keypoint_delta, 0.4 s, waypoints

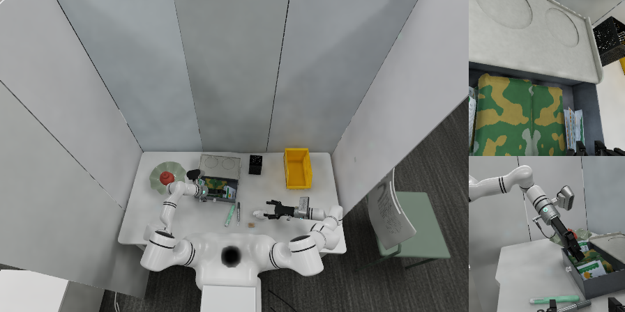R 161 1284 484, -94 27 22, 26 11 96, 62. L -71 1334 596, 63 73 26, 78 -60 -18, 11. Camera 1421, 0 85 53, 100 1 0

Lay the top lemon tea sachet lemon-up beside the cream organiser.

R500500500 L520521508501499500501499500
